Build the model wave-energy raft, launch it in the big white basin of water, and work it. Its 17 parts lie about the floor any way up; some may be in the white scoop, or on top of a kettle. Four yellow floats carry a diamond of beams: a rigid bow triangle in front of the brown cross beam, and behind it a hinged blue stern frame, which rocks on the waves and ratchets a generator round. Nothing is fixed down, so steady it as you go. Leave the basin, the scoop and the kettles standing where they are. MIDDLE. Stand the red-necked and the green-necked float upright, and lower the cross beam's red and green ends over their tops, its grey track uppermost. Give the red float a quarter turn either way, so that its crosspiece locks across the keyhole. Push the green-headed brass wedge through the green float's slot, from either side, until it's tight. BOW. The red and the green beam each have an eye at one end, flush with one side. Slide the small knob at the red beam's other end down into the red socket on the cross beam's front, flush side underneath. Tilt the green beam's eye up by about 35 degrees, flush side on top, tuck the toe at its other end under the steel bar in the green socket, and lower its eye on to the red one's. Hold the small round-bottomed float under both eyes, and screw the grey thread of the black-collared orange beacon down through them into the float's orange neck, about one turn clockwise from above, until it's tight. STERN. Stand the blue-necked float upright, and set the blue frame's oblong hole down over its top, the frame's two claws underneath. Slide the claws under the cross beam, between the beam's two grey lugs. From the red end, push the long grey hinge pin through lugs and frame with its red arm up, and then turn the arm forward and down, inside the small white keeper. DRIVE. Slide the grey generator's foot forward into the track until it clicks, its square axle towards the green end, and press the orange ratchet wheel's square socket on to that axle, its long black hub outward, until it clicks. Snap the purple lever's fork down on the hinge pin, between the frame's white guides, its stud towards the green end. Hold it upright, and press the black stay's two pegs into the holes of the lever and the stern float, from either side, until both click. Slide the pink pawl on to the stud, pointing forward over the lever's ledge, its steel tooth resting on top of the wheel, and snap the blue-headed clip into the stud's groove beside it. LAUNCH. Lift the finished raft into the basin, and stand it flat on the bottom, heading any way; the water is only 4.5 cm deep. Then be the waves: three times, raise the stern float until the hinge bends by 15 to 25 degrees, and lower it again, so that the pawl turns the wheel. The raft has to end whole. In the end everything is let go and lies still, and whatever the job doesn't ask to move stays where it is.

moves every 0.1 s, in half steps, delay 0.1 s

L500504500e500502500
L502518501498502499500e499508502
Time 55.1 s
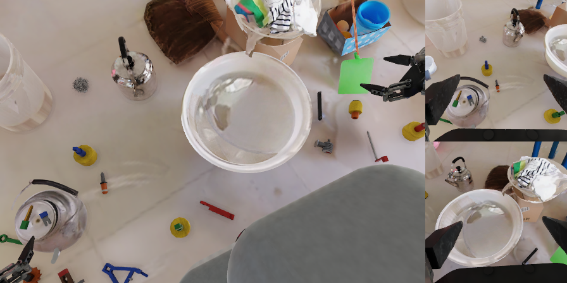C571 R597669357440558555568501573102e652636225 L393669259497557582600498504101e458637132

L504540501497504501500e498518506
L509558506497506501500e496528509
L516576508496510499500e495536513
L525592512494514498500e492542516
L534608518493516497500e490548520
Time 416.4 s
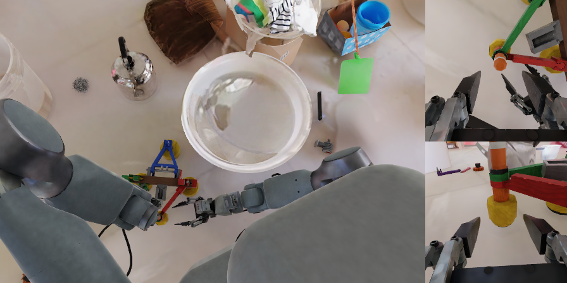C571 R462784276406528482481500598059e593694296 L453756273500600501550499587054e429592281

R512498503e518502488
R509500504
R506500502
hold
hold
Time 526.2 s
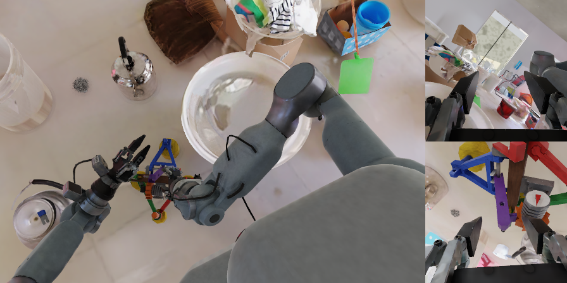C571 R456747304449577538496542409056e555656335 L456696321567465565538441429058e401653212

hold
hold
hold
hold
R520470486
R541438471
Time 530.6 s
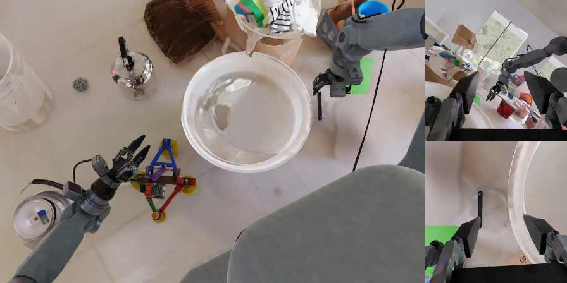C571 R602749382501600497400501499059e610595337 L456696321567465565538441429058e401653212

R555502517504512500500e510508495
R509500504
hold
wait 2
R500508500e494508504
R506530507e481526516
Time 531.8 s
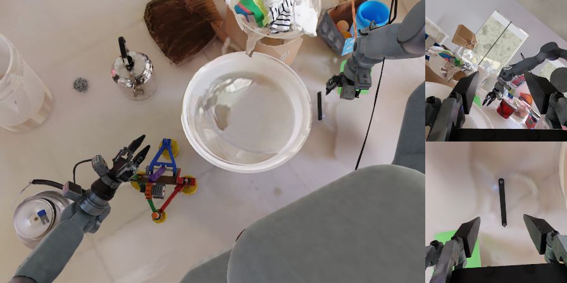C571 R615768388501600500400501510059e604613342 L456696321567465565538441429058e401653212

R491596486e467590502
R494562487500498500500e481558499
R496526494e492524499
R499506502
R499500504
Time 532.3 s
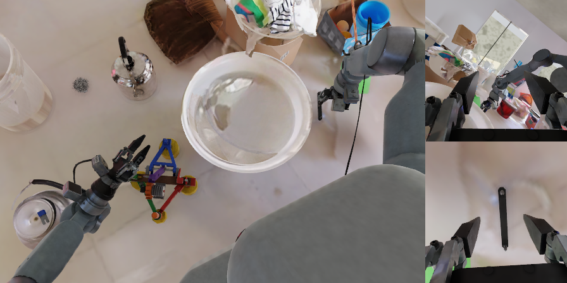C571 R614784386501600500400501508059e598630343 L456696321567465565538441429058e401653212

hold
hold
hold
R496524499502498501484
R496546499502498501484
R496558494499498502477
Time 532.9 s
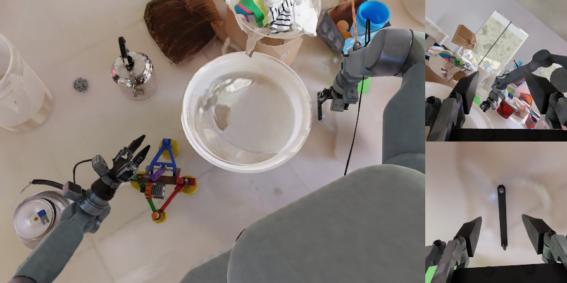C571 R614789386501600501400501508047e597634342 L456696321567465565538441429058e401653212

R497556497500498500485
R500556500500500500491
R498552499
R502532501
R501512503501500498467
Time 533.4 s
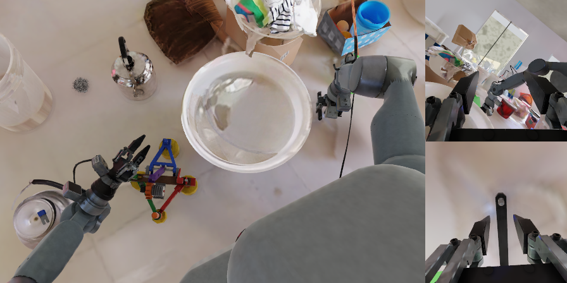C571 R613801385500600500400500507032e595647339 L456696321567465565538441429058e401653212

R499502502500500500467
R497500501500500500478
R498500499500500500487
R498500499500500500487
R498500499500500500487
R500466500
R500430500
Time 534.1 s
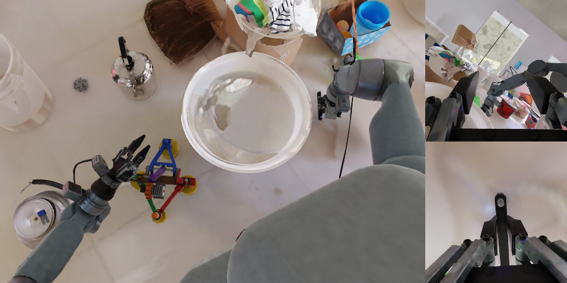C571 R613799385501600500400501506013e595647339 L456696321567465565538441429058e401653212

R503444503
R501480498
R503500493
R505500498
R504500500
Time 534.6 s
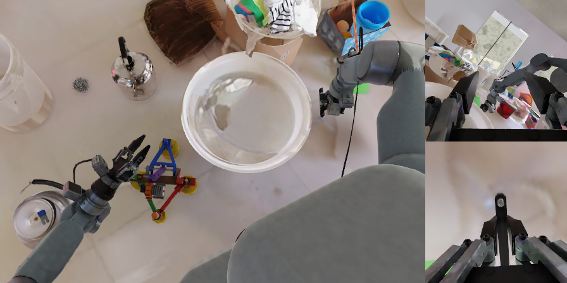C571 R612792385500600500400500507013e596638342 L456696321567465565538441429058e401653212

hold
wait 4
R503498499e502498501
R511496498500494496490e502492501
R521490495500488489490e503484503
R528484494501484486490e502476505
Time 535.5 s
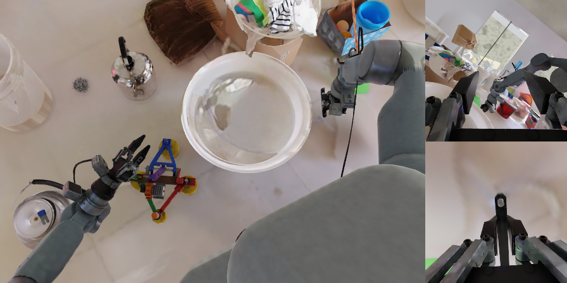C571 R616792385505600501400505502013e596636342 L456696321567465565538441429058e401653212

R531478493502480484490e504468506
R536472495501474481490e506464507
R535466499502468479490e507458505
R529460509506464479490e509452506
R518454514507462481490e509448504
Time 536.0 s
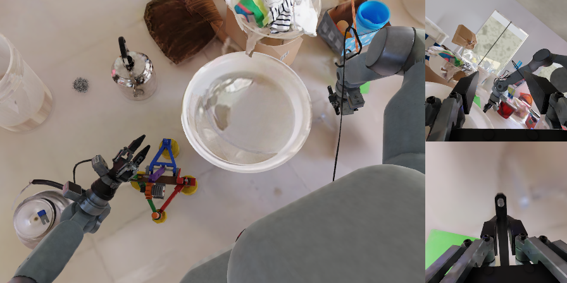C571 R626785385521598507405522480013e598628343 L456696321567465565538441429058e401653212

R503448520511458483490e512444503
R486444529514454486490e513442499
R464442531515454489490e516442498
R446438535517452494490e517442494
R422436536522452500490e516442491
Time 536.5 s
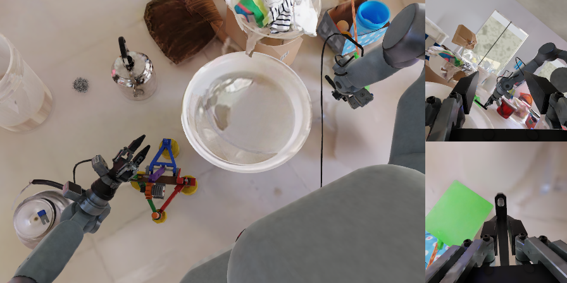C571 R624771394528591530425540448013e601615343 L456696321567465565538441429058e401653212

R405432534525454503490e517444489
R387430526523454507490e518448488
R373426517523456513490e518450486
R368424508524458516490e519454484
R370422498521462517490e519458484
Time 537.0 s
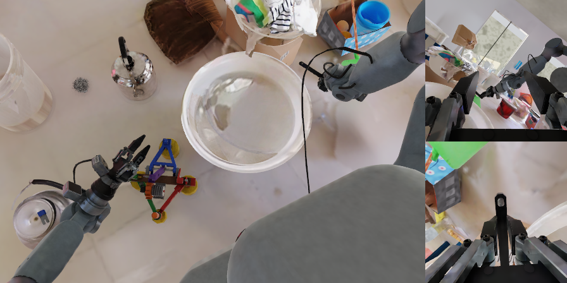C571 R594750403501580560451553431013e606601340 L456696321567465565538441429058e401653212

R373424489519466518490e517462485
R383424486518472520490e514468486
R398434481516476519490e513474488
R417444481513480516490e511480489
R440458483508486512490e507484492
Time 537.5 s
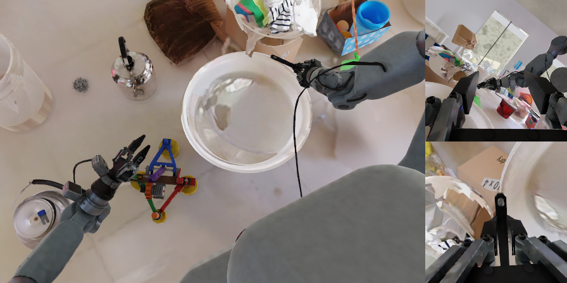C571 R566732401473567569461558428013e609594337 L456696321567465565538441429058e401653212

R466476489504492506490e507490494
R487490495e503496497
R496498499
hold
hold
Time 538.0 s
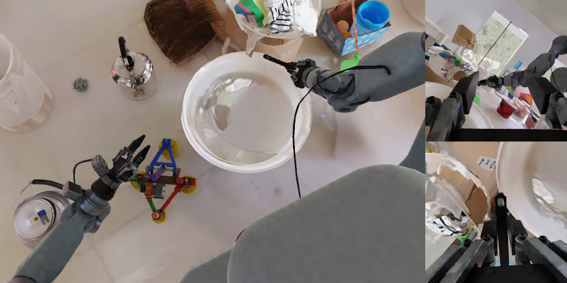C571 R562729399469565569462558428013e608590336 L456696321567465565538441429058e401653212

hold
R478494496500494500490e490494503
R423480476501476498490e467478507
R356460446502450494490e436456509
R312448405502430490490e408436509
R304446363501416486490e389424499
R322452325502408479490e374416487
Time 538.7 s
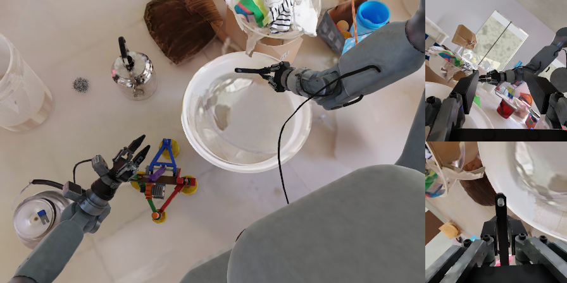C571 R526720381445567549503561421013e592581336 L456696321567465565538441429058e401653212

R363462302503406475490e367414472
R414476297503410471490e371418456
R464488312503420469490e381428447
R501496344505434470490e401442446
R522502384504450474490e425458451
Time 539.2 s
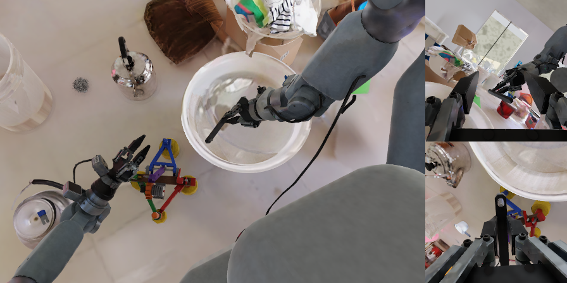C571 R507715333442581506569553451013e565563329 L456696321567465565538441429058e401653212

R521502431502470484490e454476469
R508500473500488494490e482490486
R503500493
hold
hold
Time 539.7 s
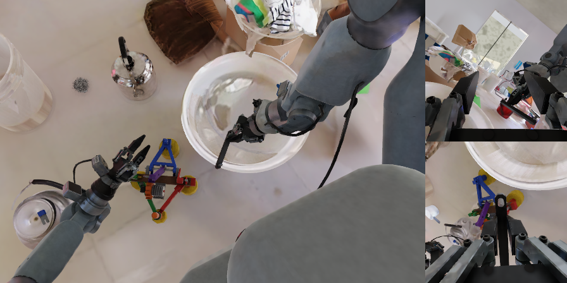C571 R510715325447585500578549461013e557559324 L456696321567465565538441429058e401653213

hold
L506498500499502502500e499498502
L520488504502508507500e495488507
L539476505503516514500e489476513
L556466505505522521500e485462518
L566462500505526530500e480450518
L573462494507530537500e480440518
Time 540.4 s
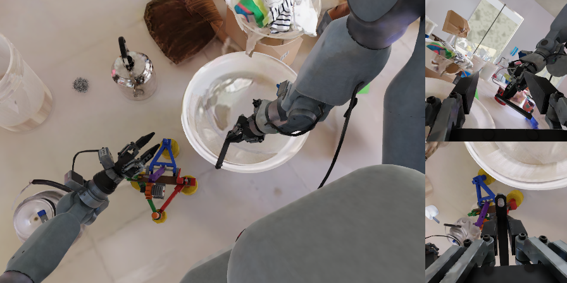C571 R510715324448585500579548462013e557559324 L466693321579474556537447424058e398647215

L571464489509530544500e479434515
L564472484513530550500e480428512
L550480481517528556500e483424506
L535488482520524559500e485422500
L518490486524520559500e490424492
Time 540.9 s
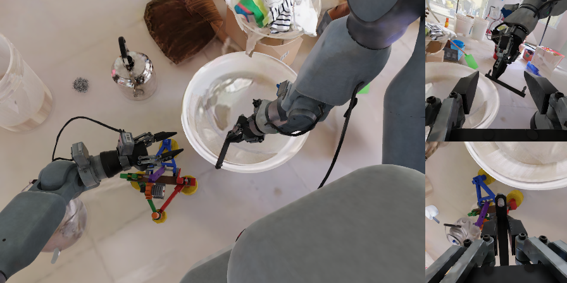C571 R510715324448585500579548462013e557559323 L481690317594516531534475410058e394629217

L507490492527516558500e492430486
L496488499530512555500e497436481
L488486504530510550500e497444480
L484484507528508543500e501452481
L485482511526506534500e500462483
